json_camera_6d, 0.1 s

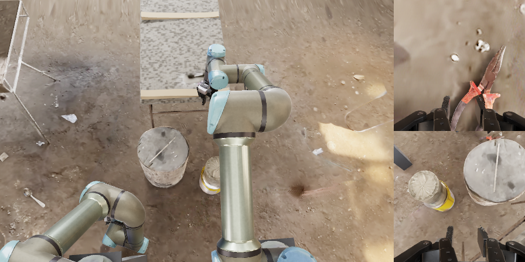R 53 -132 1378, -10 64 76, -83 -47 28, 37. L -468 545 1689, -27 37 89, -1 -92 38, 38. Camera 1866, 4 -38 -92
{"right": {"position": [0.053, -0.132, 1.378], "rotation": [-0.541, 0.610, -0.579, -0.835, -0.472, 0.283], "gripper": 0.037}, "left": {"position": [-0.468, 0.545, 1.689], "rotation": [-0.962, -0.093, -0.258, -0.013, -0.924, 0.382], "gripper": 0.038}}

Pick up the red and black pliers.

{"right": {"position": [0.053, -0.132, 1.378], "rotation": [-0.542, 0.609, -0.579, -0.835, -0.472, 0.285], "gripper": 0.037}, "left": {"position": [-0.465, 0.542, 1.692], "rotation": [-0.961, -0.131, -0.242, 0.029, -0.923, 0.383], "gripper": 0.037}}
